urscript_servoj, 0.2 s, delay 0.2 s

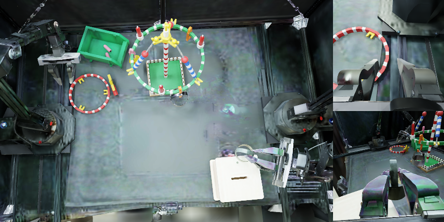R joints 90 -5 61 -75 101 150, -138 -265 218, 30 95 -4, 95 -31 -1, 11. L joints 79 17 30 -9 86 -10, 183 403 52, -70 -3 -71, -4 100 0, 32. Camera -165 19 1052, 21 -1 -98, -4 -100 0
servoj([1.5636, -0.0863, 1.0581, -1.3056, 1.7595, 2.6102]) # right
rq_move(207) # right
servoj([1.3805, 0.2896, 0.5159, -0.1649, 1.5040, -0.1696]) # left
rq_move(119) # left

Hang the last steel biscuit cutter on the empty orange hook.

servoj([1.1339, -0.5905, 1.1839, -1.3938, 1.4080, 2.1761]) # right
rq_move(255) # right
rq_move(113) # left
